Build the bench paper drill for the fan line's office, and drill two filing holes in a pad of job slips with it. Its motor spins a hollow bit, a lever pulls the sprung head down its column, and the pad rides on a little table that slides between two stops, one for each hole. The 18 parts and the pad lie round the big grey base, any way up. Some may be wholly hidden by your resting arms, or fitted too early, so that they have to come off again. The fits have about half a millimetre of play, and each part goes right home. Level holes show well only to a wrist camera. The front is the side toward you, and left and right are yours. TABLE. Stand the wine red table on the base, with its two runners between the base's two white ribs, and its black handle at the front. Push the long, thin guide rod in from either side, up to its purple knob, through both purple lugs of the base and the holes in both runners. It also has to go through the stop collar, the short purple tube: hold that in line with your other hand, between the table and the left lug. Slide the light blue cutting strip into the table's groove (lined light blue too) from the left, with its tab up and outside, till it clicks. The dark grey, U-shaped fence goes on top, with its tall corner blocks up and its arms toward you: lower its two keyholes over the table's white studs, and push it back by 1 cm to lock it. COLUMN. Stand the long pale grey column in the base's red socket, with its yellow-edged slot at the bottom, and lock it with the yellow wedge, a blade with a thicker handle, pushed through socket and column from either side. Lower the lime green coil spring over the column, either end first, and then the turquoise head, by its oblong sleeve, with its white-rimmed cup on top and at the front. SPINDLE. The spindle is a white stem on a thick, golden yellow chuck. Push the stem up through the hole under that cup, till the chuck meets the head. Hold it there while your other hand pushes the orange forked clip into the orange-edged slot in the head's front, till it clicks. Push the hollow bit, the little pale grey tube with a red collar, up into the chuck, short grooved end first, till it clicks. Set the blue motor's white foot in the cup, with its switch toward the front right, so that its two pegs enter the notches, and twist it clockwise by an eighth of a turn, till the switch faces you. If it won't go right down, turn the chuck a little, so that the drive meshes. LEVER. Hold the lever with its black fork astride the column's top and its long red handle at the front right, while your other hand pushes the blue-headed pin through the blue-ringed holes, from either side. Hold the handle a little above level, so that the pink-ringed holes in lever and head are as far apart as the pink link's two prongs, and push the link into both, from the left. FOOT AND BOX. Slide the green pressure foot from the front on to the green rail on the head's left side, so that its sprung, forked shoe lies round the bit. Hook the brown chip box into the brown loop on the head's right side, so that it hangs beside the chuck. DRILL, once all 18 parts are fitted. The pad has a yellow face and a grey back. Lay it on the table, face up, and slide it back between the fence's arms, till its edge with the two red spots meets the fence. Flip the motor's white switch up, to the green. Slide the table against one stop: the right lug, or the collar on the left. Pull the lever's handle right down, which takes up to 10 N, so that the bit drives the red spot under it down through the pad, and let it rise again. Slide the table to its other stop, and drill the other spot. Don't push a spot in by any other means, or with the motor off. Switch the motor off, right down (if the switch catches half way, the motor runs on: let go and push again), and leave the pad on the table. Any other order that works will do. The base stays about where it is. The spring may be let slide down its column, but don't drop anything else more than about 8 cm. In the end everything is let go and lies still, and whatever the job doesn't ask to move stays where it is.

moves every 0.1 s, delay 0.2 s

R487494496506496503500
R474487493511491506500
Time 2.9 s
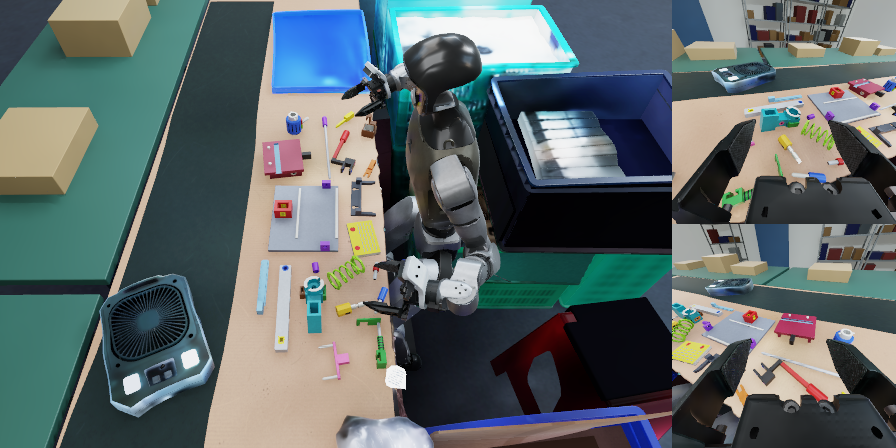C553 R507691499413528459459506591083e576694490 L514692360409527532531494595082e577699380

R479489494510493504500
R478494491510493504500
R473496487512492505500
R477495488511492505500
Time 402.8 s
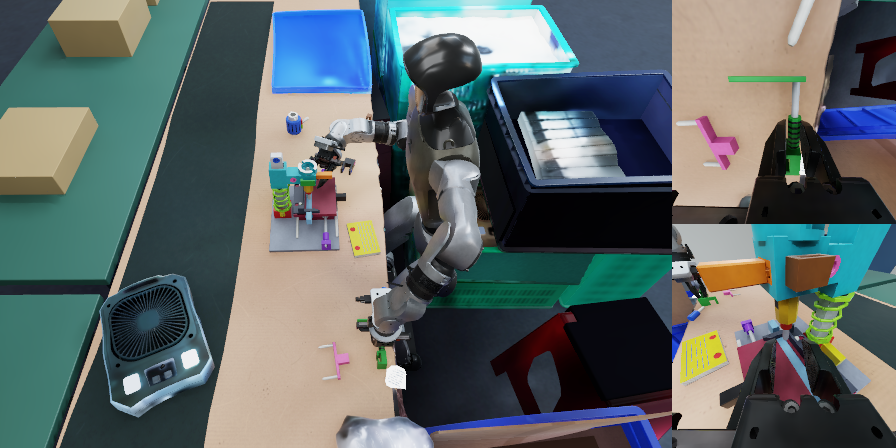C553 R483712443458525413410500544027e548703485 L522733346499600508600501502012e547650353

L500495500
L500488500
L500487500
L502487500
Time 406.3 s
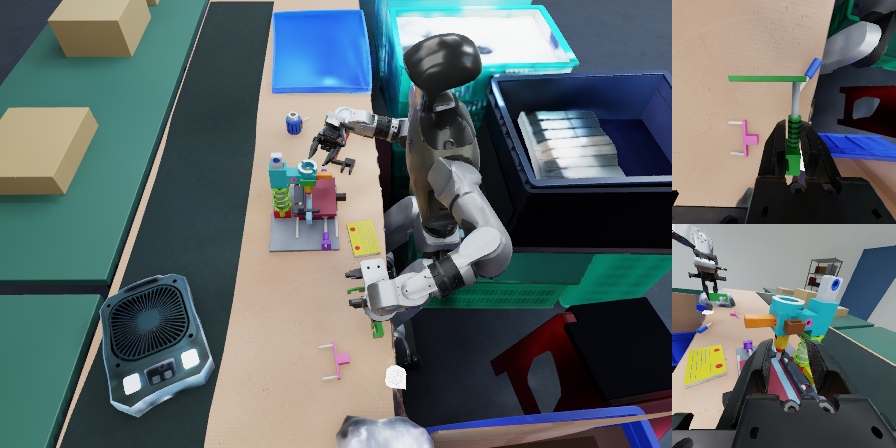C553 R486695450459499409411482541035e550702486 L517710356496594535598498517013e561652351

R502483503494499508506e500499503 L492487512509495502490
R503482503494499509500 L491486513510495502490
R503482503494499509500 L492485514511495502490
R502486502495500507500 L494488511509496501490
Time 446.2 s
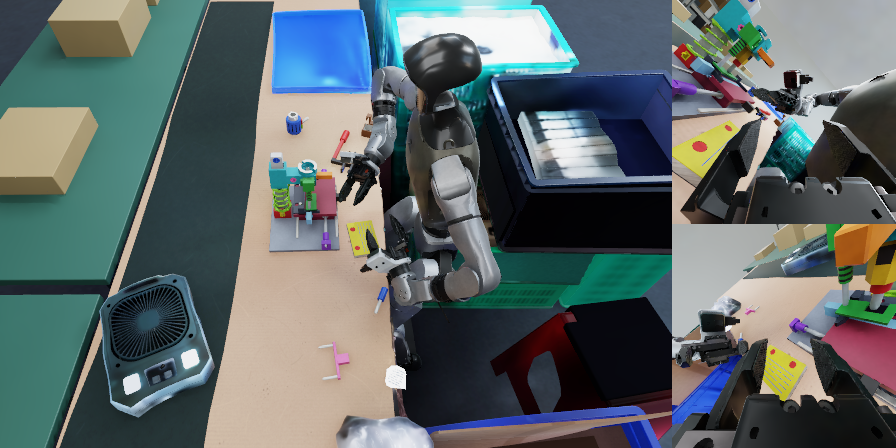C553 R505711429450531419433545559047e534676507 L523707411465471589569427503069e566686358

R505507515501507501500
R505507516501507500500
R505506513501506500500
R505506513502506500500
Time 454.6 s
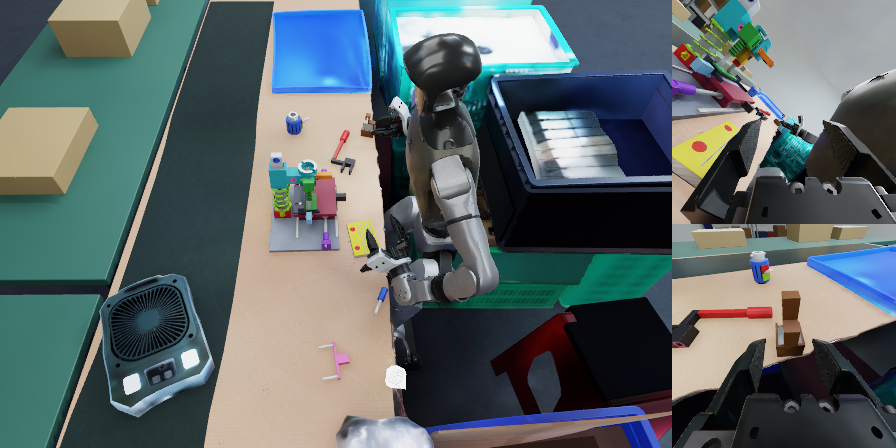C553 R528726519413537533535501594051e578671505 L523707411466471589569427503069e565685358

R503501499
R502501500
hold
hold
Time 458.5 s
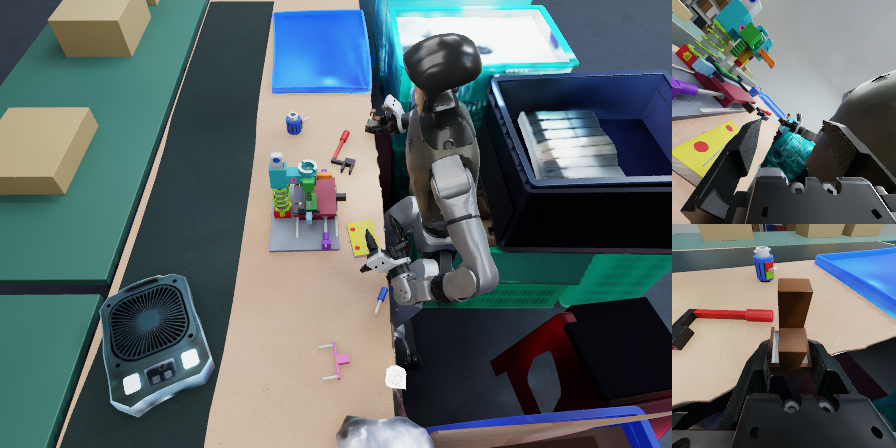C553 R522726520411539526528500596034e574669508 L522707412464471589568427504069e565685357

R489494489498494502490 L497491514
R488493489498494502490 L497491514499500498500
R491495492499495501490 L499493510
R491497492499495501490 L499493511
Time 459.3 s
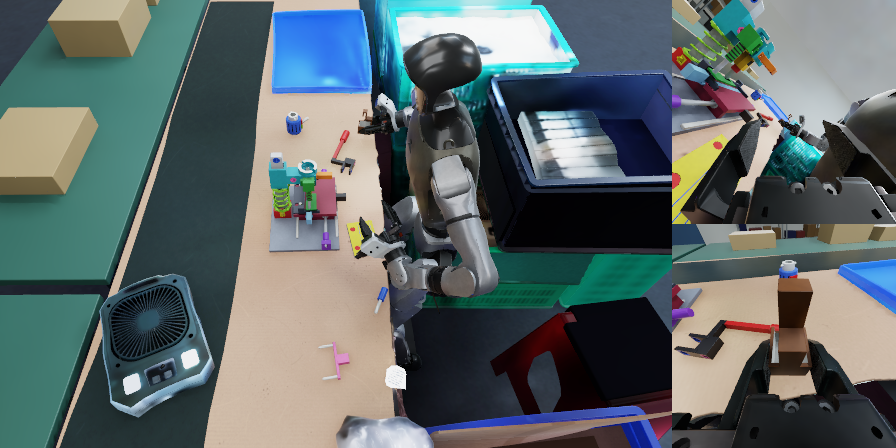C553 R515722513407536511513504599034e570667510 L518702419460475588565424508069e564684357

R487498487498493502490 L497489517500500499500
R491498491499495501490 L498491513
R491499491499495501490 L498491513
R490499489498494501490 L497491514500501500500
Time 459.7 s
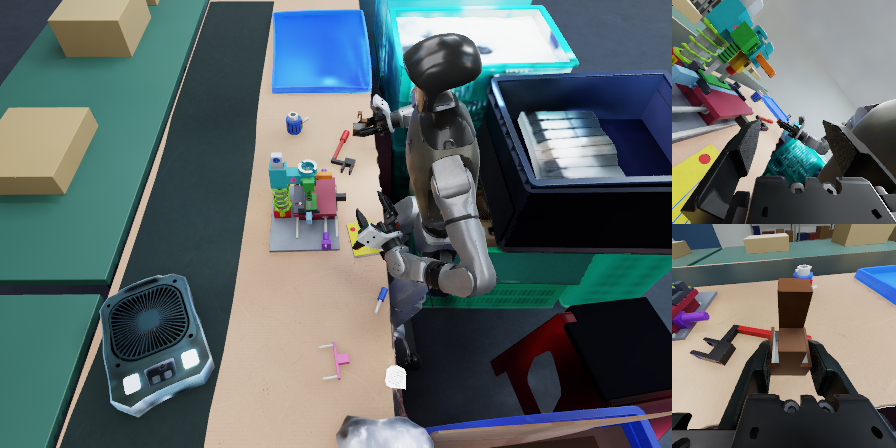C553 R511721510406535504506506600034e569667510 L516700423458476588563423509069e563685357

R488498487498493502490 L497489516
R488498487498493502490 L498489517500500499500
R488498487499492502490 L497489517e500509506
R488498487499492501490 L497489517
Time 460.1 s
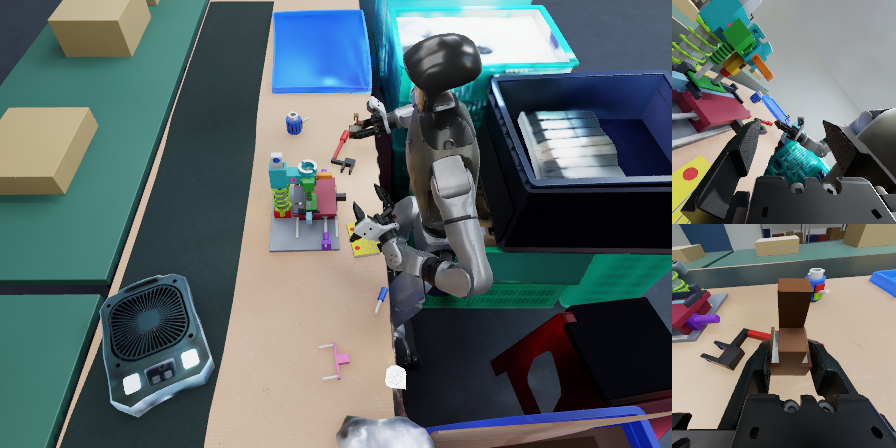C553 R508721506406533496499508600034e567668511 L514697428457478587562422511069e562687358

R492499491499494501490 L498491512
R492499490499495501490 L498491512500500501500
R491499489499494502490 L497490513
R490499488499493501490 L497487516500500500500
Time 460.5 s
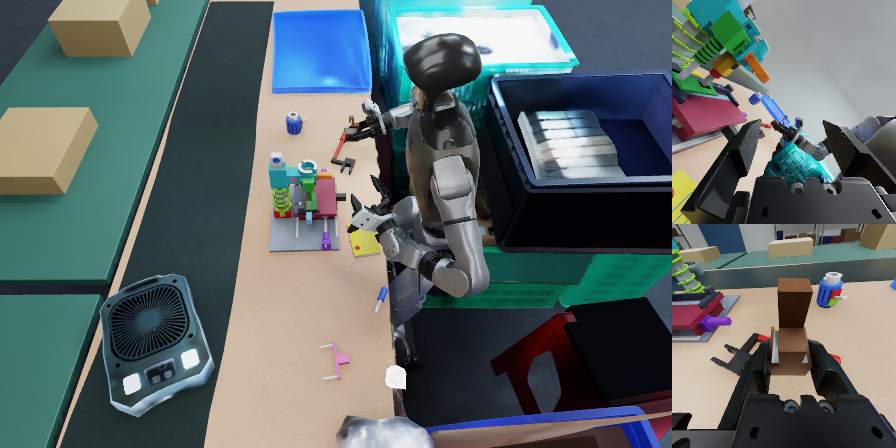C553 R505720502406532488490509599034e565668511 L512696432456479587560421512069e561689360

R490498487498493501490 L497488516
R490499488499493501490 L498488517500501500500
R489498487498493502490 L497489517500500500500
R492498492499495502490 L500491512
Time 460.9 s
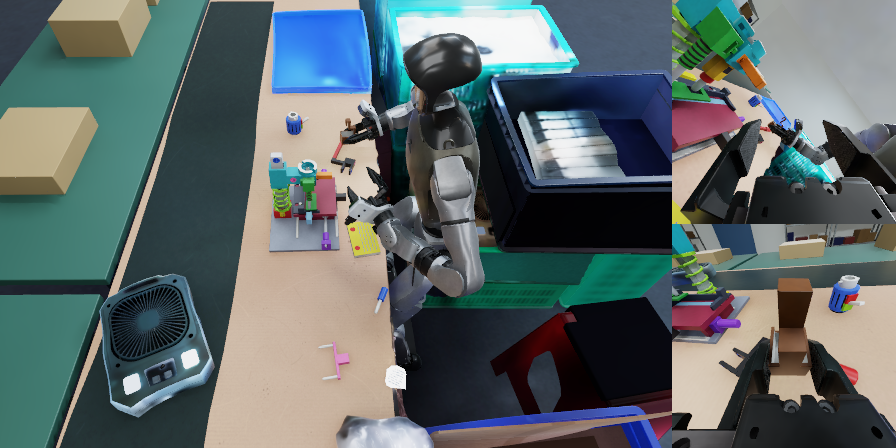C553 R502720498407531480482510598034e564669511 L510693437454480587559421513069e560691361

R493499492500495501490 L500491511
R492498491500494501490 L499490513500501500500
R490498488499493502490 L497488516
R490497488499492502490 L498487516501500500500
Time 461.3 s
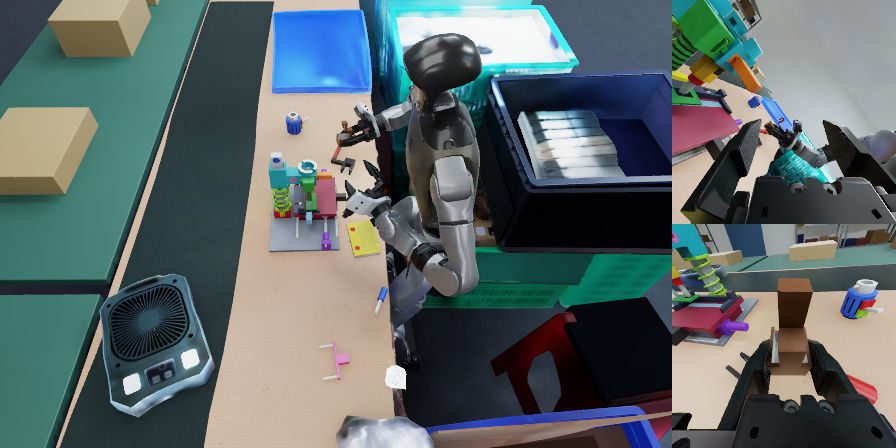C553 R500720495408529473475510596034e562670512 L508691440453482586558420514069e558694363

R489497488499493502490 L497488515
R490498488499493501490 L497488515500500500500
R492498492500495501490 L499491511
R493498492500495501490 L500490511
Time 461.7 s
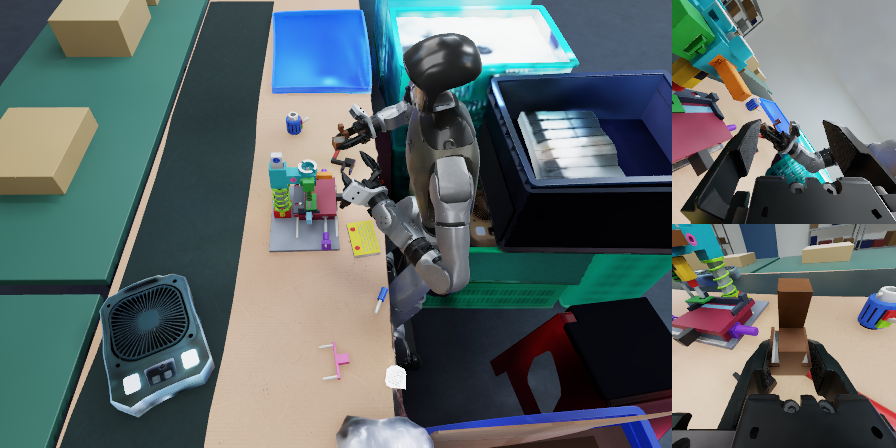C553 R497719490411527465466511593034e561670512 L506688445452483586557419516069e554697367

R492497491500494502490 L499489513501500500500
R491496489500493502490 L498487516
R491497489500493502490 L498487516501500500500
R491497488500492502490 L497488515500500500500
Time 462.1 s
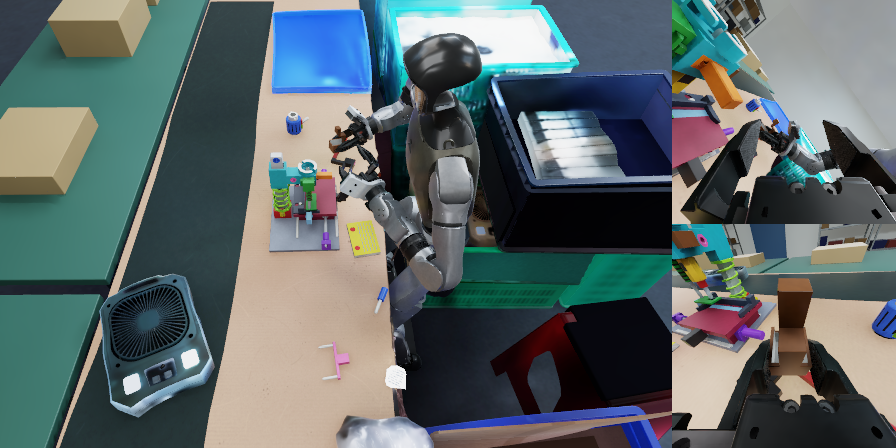C553 R495718487413526458460511591034e559671512 L504686449451484585555418517069e551699370

R490496488500492502490 L497488515
R492497491500495502490 L499490511
R492496490499494502490 L501494506
R491495488499492502490 L501497503
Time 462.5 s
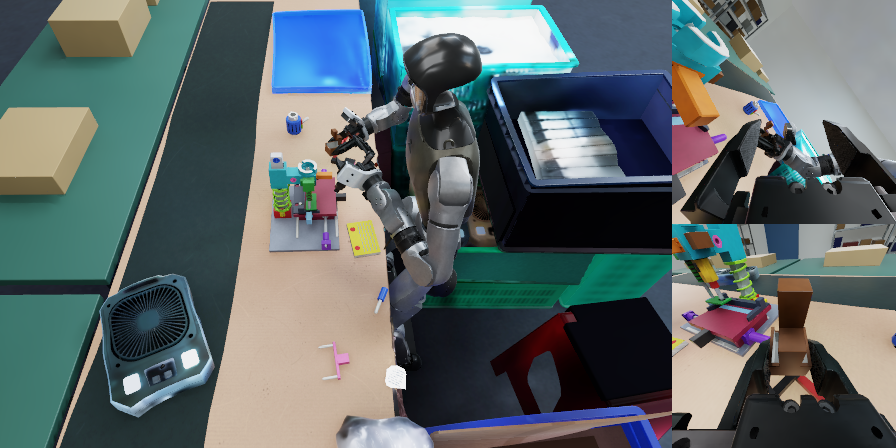C553 R493718483417526451452511587034e557672512 L503683454450485585555418518069e548701374

R489495485500491502490 L502496502
R489495485500491502490 L502495502
R490495488500492502490 L502495502
R491495487500492502490 L502495502
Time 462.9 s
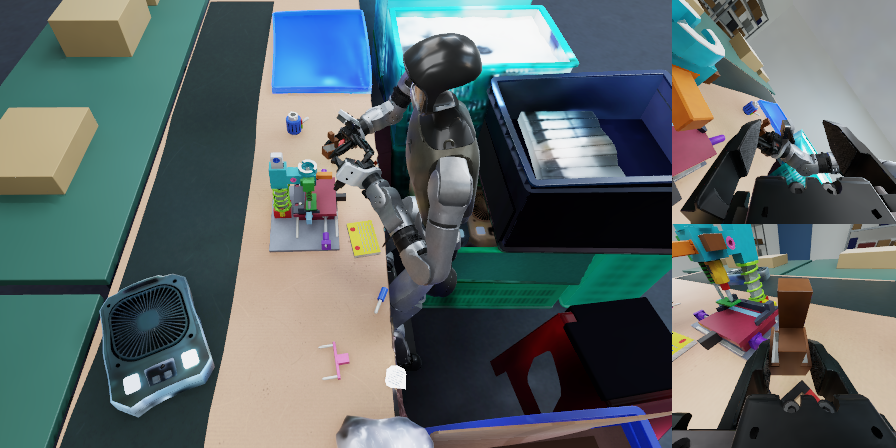C553 R491717479421525444444510582034e555673512 L502684454450486585554418518069e547702374

R491495486500491503490e495507498 L502496501
R490493484500490503490e493508498 L501497501
R488492486500489503490 L501498500
R489491490500492503490
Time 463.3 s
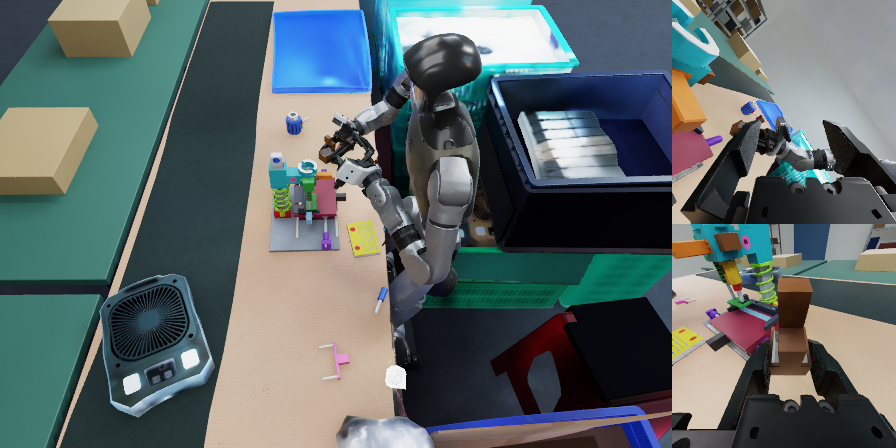C553 R489717474428524435435510576034e553674511 L503683454450485585555418517069e547702375

R490492490500493503490
R490491487501491503490
R488490485501489504490
R490492485501489503490
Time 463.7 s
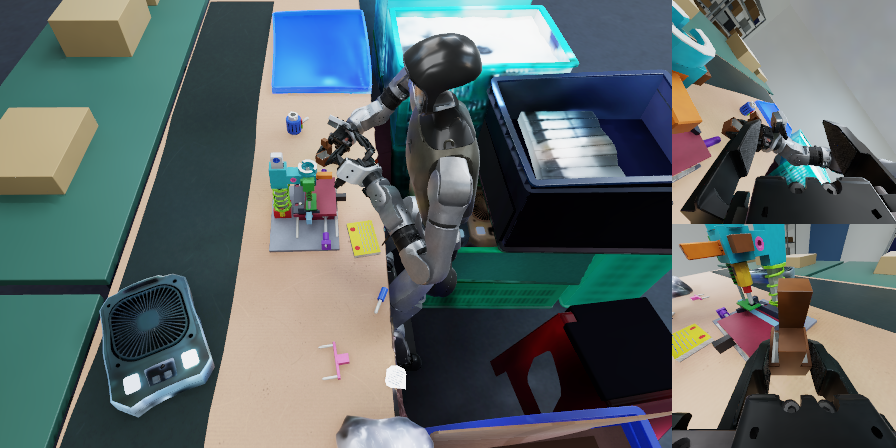C553 R487715469436523427426508567034e550676511 L503683454451484585555418517069e547702375

R491492486501489502490
R491491485501489502490
R490490484501488503490
R491491487501490503490
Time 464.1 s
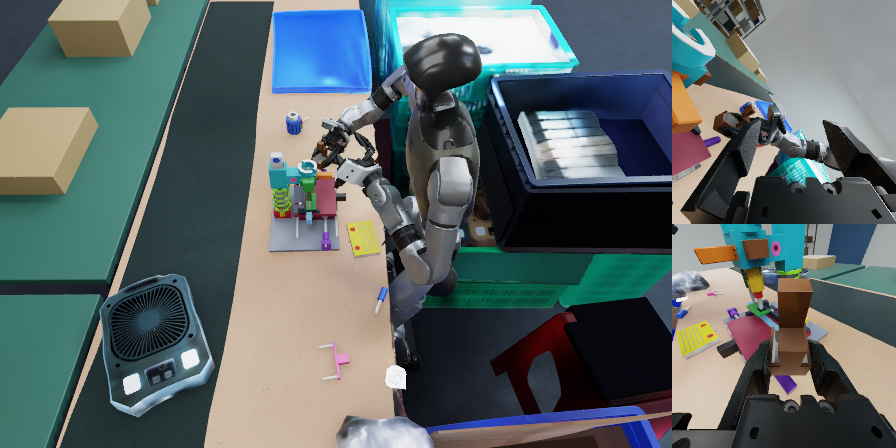C553 R485714464447524419417505555034e545677510 L503683454451484585555418517069e547702375

R492490488501490502490
R492489486502488502490
R491487484502487503490
R492490489501491502490
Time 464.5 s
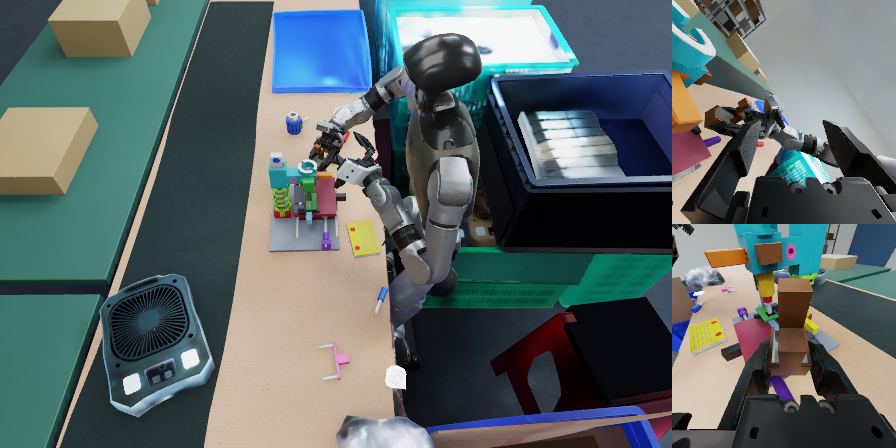C553 R484712459459526412410503543034e541677508 L503683454451484585555418517069e547702375

R493490490501491502490
R492488489501490502490
R491486488502489503490
R492487490502491502490
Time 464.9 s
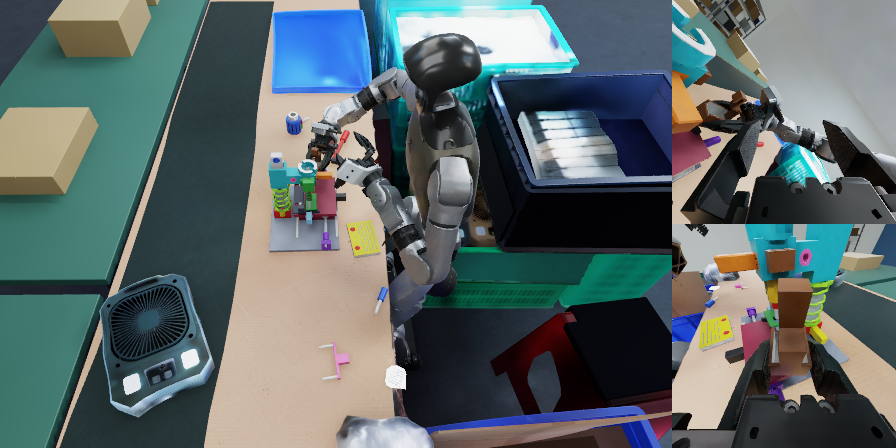C553 R483711455471528408405502531034e536677507 L503683454451484585555418517069e547702375

R493487490502491502490
R493487490501492502490
R493487491501492503490
R493487492501493503490
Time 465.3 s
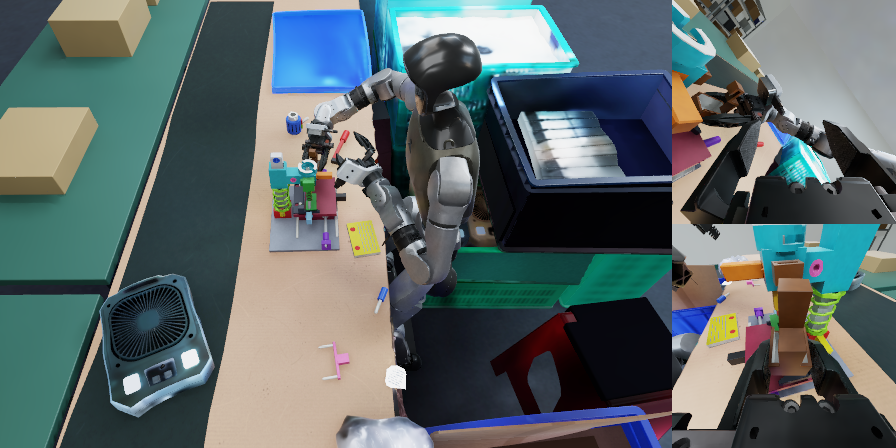C553 R482709452482532407402501519034e532677505 L503683454451484585555418517069e547702375

R493487492501494503490
R493487492500495502490
R494488493499496502490
R494489493499496502490
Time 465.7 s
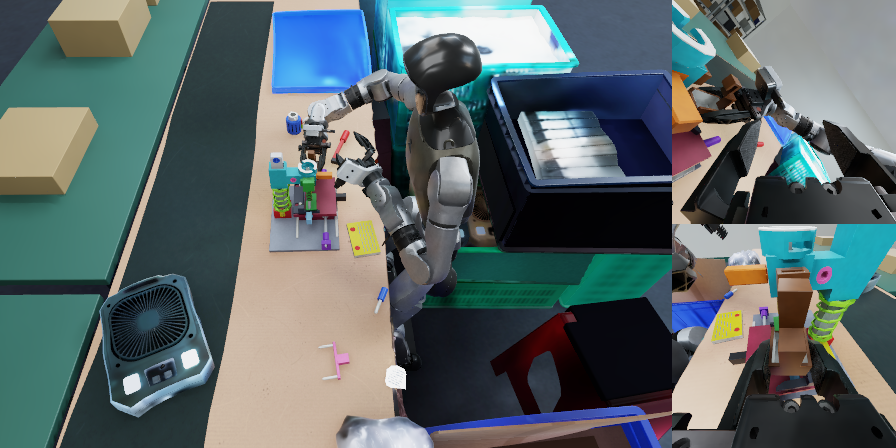C553 R482708451490535407401500511034e529677504 L503683454451484585555418517069e547702375

R493489492500496503490
R493488491500496503490
R493488492500496503490
R494488492500496503490
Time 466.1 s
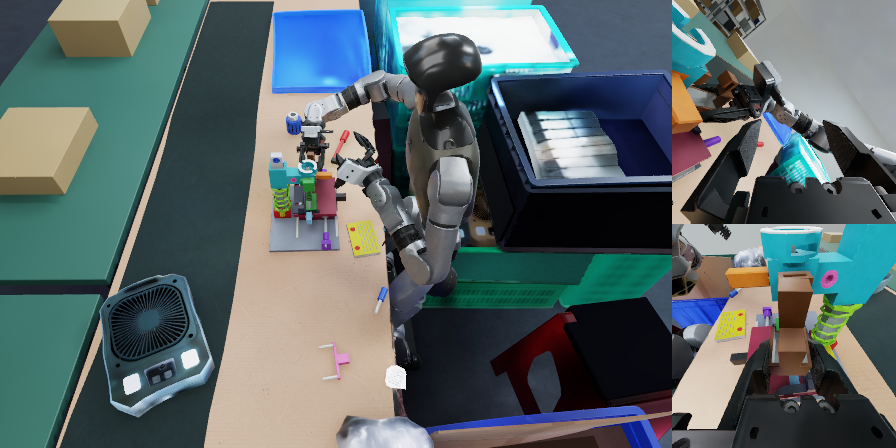C553 R482708449495537407400501506034e527676503 L503683454451484585555418517069e547702375

R493488491500495503490
R494489491500495503490
R493489491500495503490
R494489491500496502490
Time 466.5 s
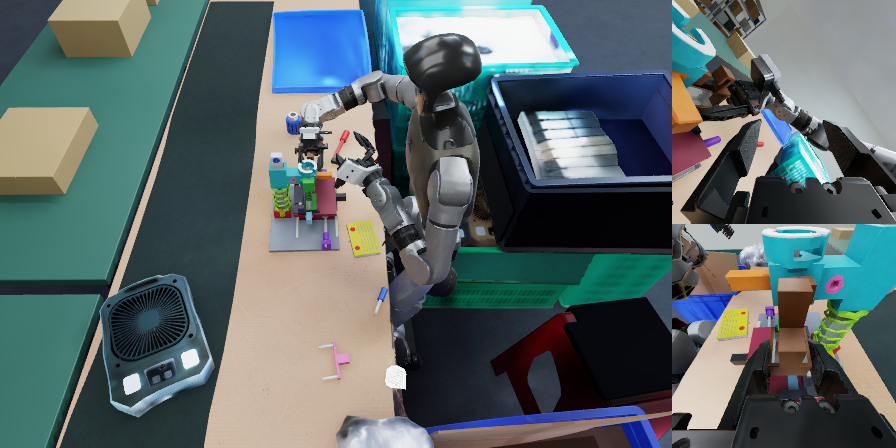C553 R482708447500539408400501500034e525676501 L503683454451484585555418517069e547702375

R493488492499497502490
R494488495498499503490
R493488496498500503490
R494488496497500503490
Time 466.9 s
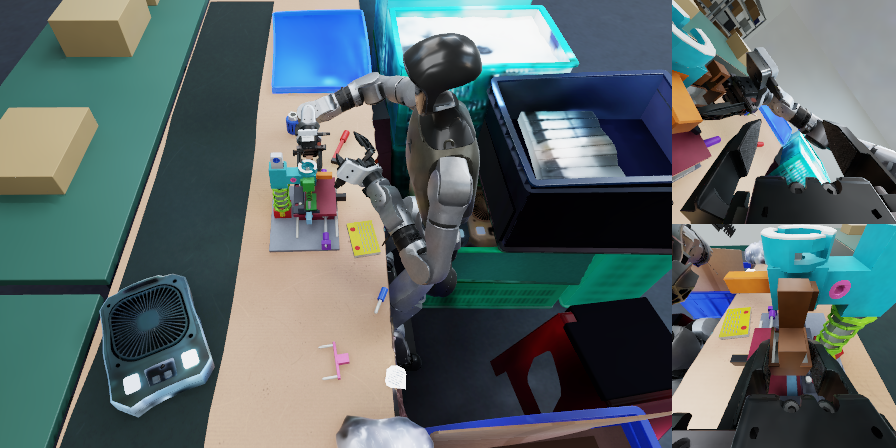C553 R482708446504541409400501497034e523676500 L503683454451484585555418517069e547702375

R494488496497499503490
R493487496497500504490
R494489496498500503490
R497492497
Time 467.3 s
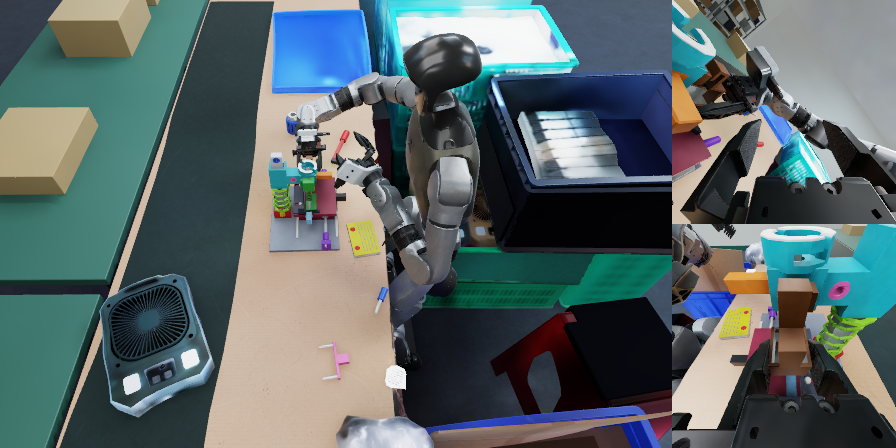C553 R482707446504540408400500496034e522676500 L503683454451484585555418517069e547702375

R498495498
R499497499
R499498500
hold
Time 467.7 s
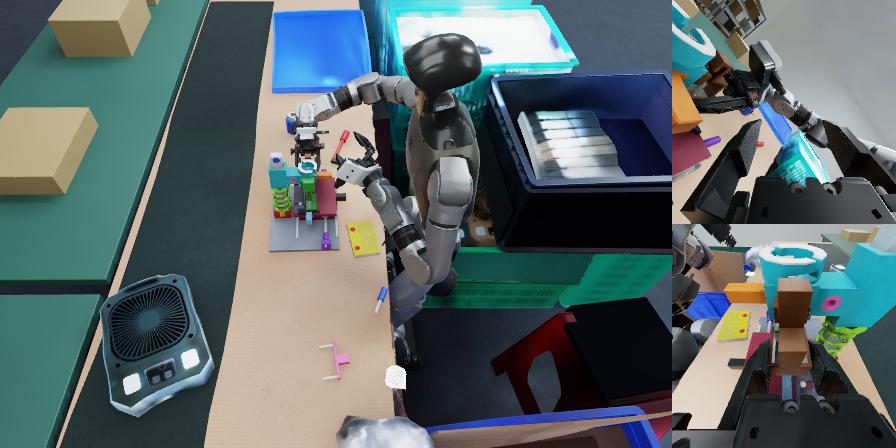C553 R481705445503539408400499496034e522676500 L503683454451484585555418517069e547702375

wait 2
R500501500
R500502500
R500502498
R501502496
R501502494
R502502492
R502502494
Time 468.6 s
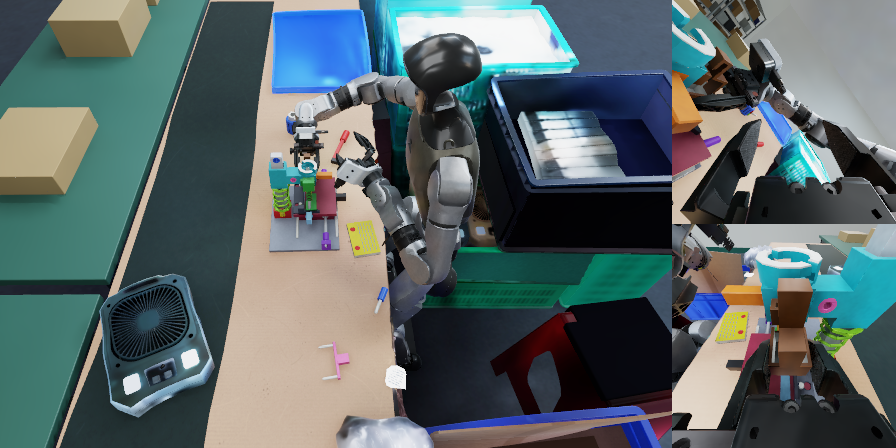C553 R480705444502539408400498497034e522676499 L503683454451484585555418517069e547702375

R502502496
R502502498
R502503498
R502503498
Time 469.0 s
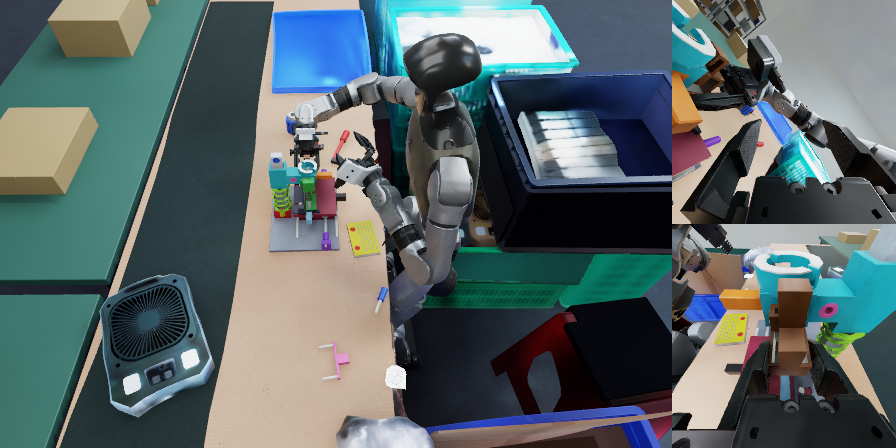C553 R480705443502538408400499497034e522676499 L503683454451484585555418517069e547702375

R502503498
R502502499
hold
hold
hold
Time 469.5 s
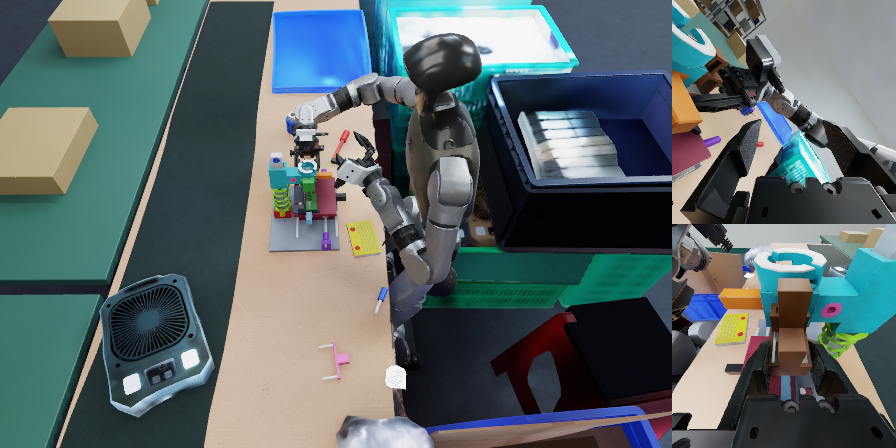C553 R481705443503539408400499496034e522676499 L503683454451484585555418517069e547702375

hold
R500501501
R499502501
R499504501
R499506501
R500507501
R501508501
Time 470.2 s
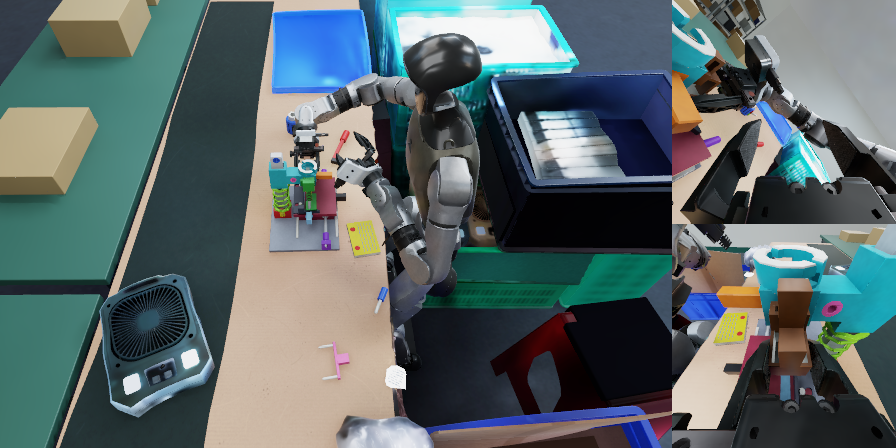C553 R480706443503539408400498496034e521676499 L503683454451484585555418517069e547702375

R501507501
R501507501
R501505501
R500503501
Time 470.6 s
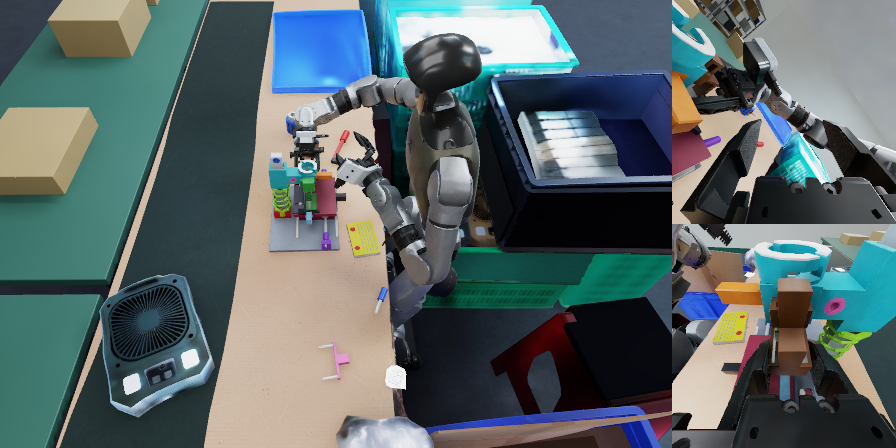C553 R481707443503539408400498495034e521677498 L503683454451484585555418517069e547702375

hold
hold
hold
hold
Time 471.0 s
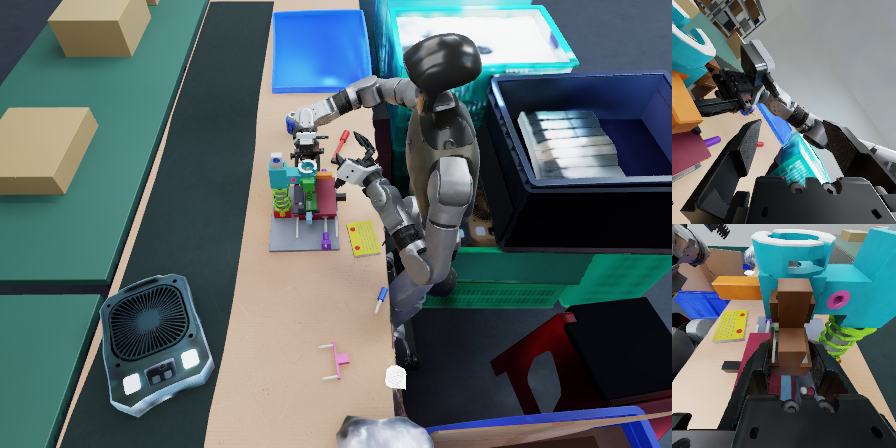C553 R481708443503539408400498496034e521677498 L503683454451484585555418517069e547702375

hold
R500502500
R500504500
R499506500
R499505500
R499503501
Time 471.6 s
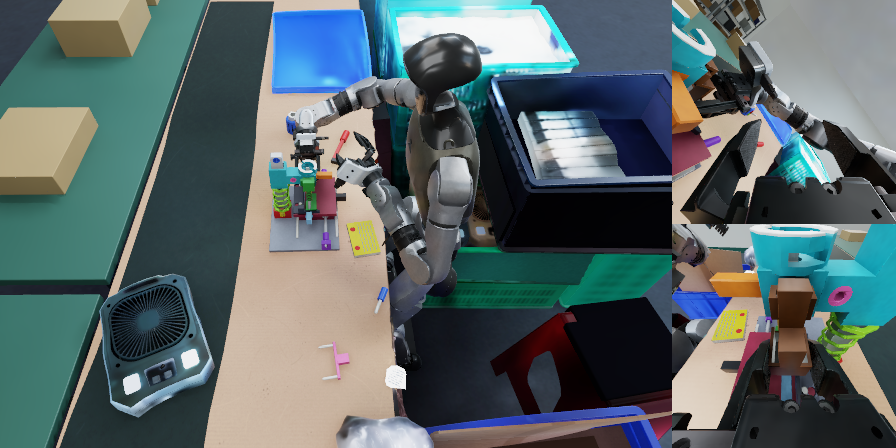C553 R481709443503539408400499496034e521678498 L503683454451484585555418517069e547702375

R500502501
hold
R500502501
R500502501
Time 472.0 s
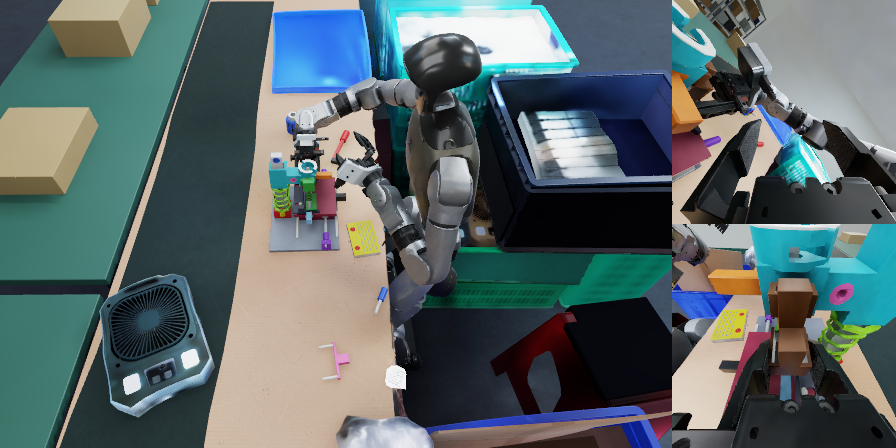C553 R481709443504538408400498495034e521678497 L503683454451484585555418517069e547702375

R500502501
R500502501
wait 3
R500501500500500499514
R500501500500500499511
R500501500500500500509
R500495498498498502500
R500495498498499502500
R499496499
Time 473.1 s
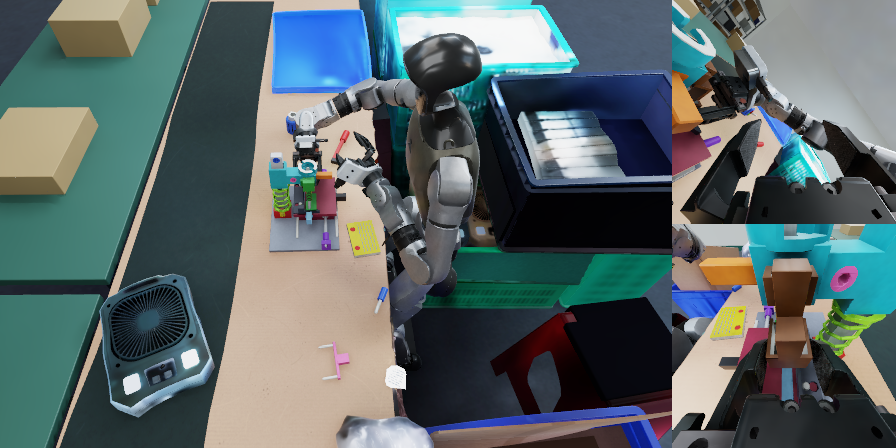C553 R481711443503540408400500497044e521678497 L503683454451484585555418517069e547702375

R499494505
R499493511
R499493514
R499495510
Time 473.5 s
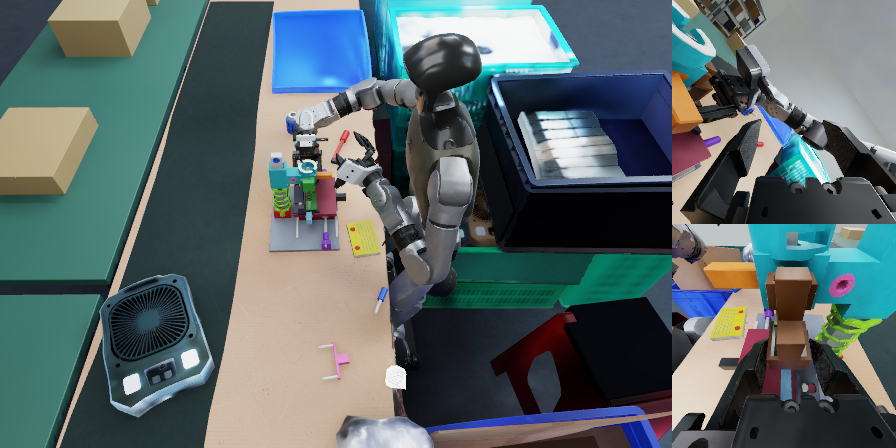C553 R481709445503539408400498496044e521678498 L503683454451484585555418517069e547702375

R499496508
R499496508
R499496509
R498496509
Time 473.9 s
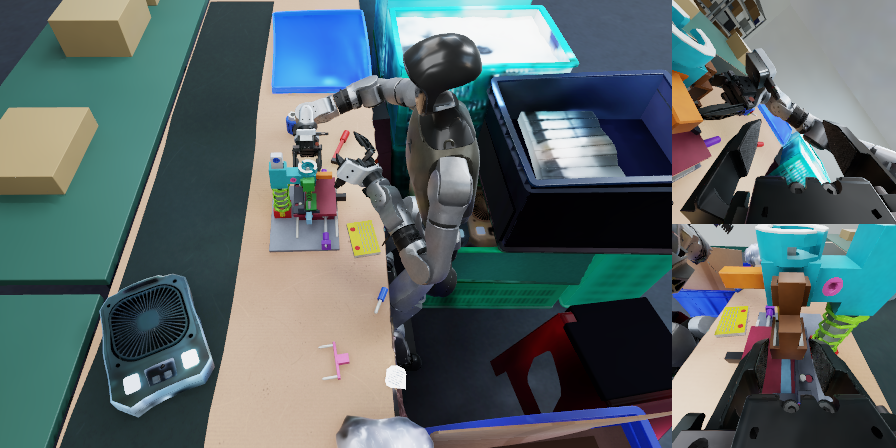C553 R481708447503539408400498496044e522677499 L503683454451484585555418517069e547702375

R498497508
R499497508
R498496508
R499497505
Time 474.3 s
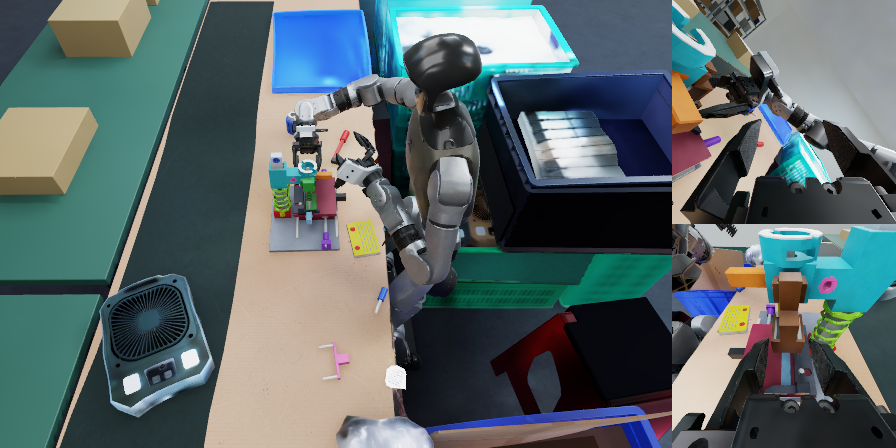C553 R481707450503539408400499496044e522677499 L503683454451484585555418517069e547702375

R499498503
R499498502
R499498501
hold
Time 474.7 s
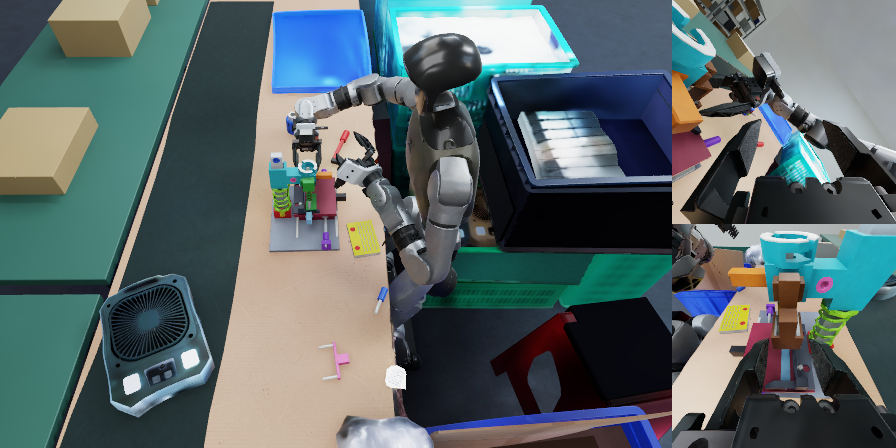C553 R480707451503539408400498496044e522676499 L503683454451484585555418517069e547702375

hold
hold
hold
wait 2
R491492509501506498500
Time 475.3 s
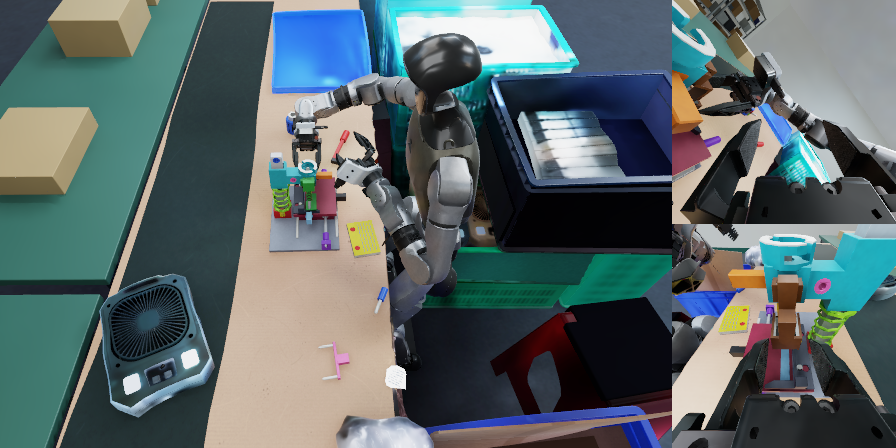C553 R480706451503538408400499497044e522676500 L503683454451484585555418517069e547702375

R481483517502513497500
R475482521502519496500
R474485519502520495500
R474491520502521495500
R474493521503521495500
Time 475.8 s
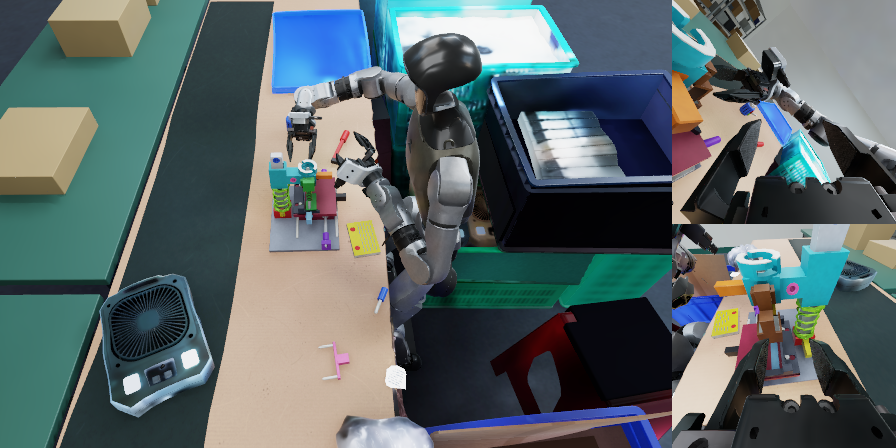C553 R473702458487542410401503516044e523672502 L503683454451484585555418517069e547702375

R476496523503521495500
R478497523503521495500
R480499525503521495506
R481499527504521495506
